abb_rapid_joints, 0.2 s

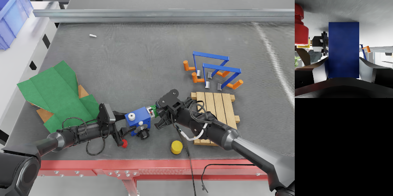R joints 26 86 -51 4 8 -13, 375 -108 122, 68 37 -63, -54 83 -9, 22. L joints -14 111 -50 71 -55 -35, 357 27 74, 32 -89 -32, 94 34 0, 54. Camera 0 -9 746, 57 -5 -82, -10 -99 -1
T_ROB_R: MoveAbsJ [26.3,85.7,-51.0,4.3,7.8,-13.2], vmax, fine, tool0;
T_ROB_R: g_MoveTo 22.2;
T_ROB_L: MoveAbsJ [-13.9,110.5,-50.4,71.5,-54.9,-34.5], vmax, fine, tool0;
T_ROB_L: g_MoveTo 54.1;

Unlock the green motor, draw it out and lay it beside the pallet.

T_ROB_R: MoveAbsJ [25.0,93.9,-72.0,4.8,39.2,-11.2], vmax, fine, tool0;
T_ROB_R: g_MoveTo 0.0;
T_ROB_L: MoveAbsJ [-14.0,110.4,-50.4,72.0,-55.0,-34.7], vmax, fine, tool0;
T_ROB_L: g_MoveTo 13.2;
